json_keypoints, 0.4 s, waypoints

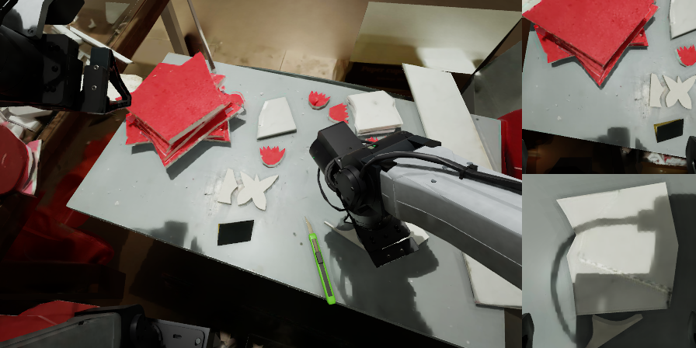R 248 -140 67, 18 -32 -93, -88 -47 -1, 97. L 273 274 317, 46 0 -89, 1 -100 0, 98. Camera 54 0 566, 47 13 -87, 15 -99 -7
{"right": {"points": [226.5, -101.9, 179.3, 299.1, -112.2, 67.8, 196.1, -167.5, 67.0]}, "left": {"points": [217.9, 273.7, 423.3, 273.9, 215.1, 317.0, 272.2, 333.3, 316.6]}}

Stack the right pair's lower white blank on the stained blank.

{"right": {"points": [220.6, -106.9, 147.9, 293.1, -119.6, 36.2, 188.5, -174.6, 37.1]}, "left": {"points": [217.8, 273.7, 423.4, 273.8, 215.0, 317.1, 272.2, 333.2, 316.7]}}
